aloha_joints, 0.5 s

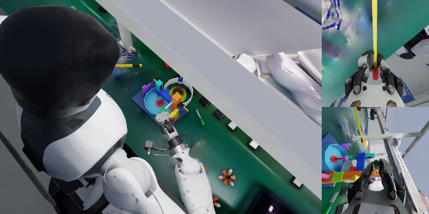R joints 48 -4 -90 -128 -120 41 -24, 253 -113 268, 28 96 7, 2 -8 100, 16. L joints 36 29 -7 -137 25 -20 -30, 199 366 155, 22 -25 -94, -72 -69 1, 8. Camera 54 -318 1131, 24 25 -94, 71 -70 0
[0.634, 0.511, -0.121, -2.398, 0.434, -0.344, -0.518, 0.07, 0.835, -0.077, -1.570, -2.227, -2.094, 0.712, -0.410, 0.13]

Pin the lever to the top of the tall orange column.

[0.541, 0.211, -0.291, -2.201, 0.438, -0.658, -0.650, 0.00, 0.835, -0.077, -1.570, -2.227, -2.094, 0.712, -0.410, 0.00]
